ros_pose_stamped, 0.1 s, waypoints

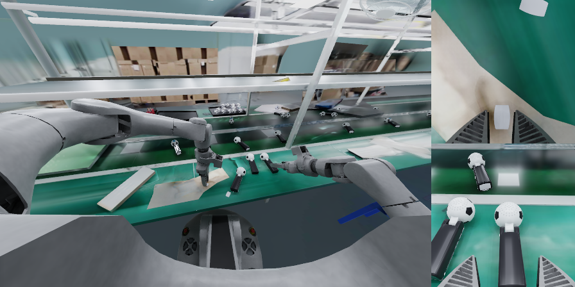R 316 -357 87, 75 17 -64, 22 -98 0, 70. L 232 82 22, 0 0 -100, -98 19 0, 29. Base. Camera -233 23 600, 84 0 -55, 0 -100 0
right_pose: {position: {x: 0.3161, y: -0.3575, z: 0.0866}, orientation: {x: -0.901, y: -0.098, z: -0.420, w: 0.046}}
right_gripper: {position: 0.0705}
left_pose: {position: {x: 0.2324, y: 0.0818, z: 0.0225}, orientation: {x: -0.636, y: 0.772, z: -0.001, w: 0.001}}
left_gripper: {position: 0.0285}
base: {forward: 0.0000, left: 0.0000, turn_left: 0.000}

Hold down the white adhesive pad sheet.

right_pose: {position: {x: 0.3161, y: -0.3576, z: 0.0869}, orientation: {x: -0.902, y: -0.100, z: -0.418, w: 0.049}}
right_gripper: {position: 0.0703}
left_pose: {position: {x: 0.2300, y: 0.0823, z: 0.0169}, orientation: {x: -0.637, y: 0.771, z: -0.001, w: 0.002}}
left_gripper: {position: 0.0281}
base: {forward: -0.0005, left: 0.0004, turn_left: 0.001}
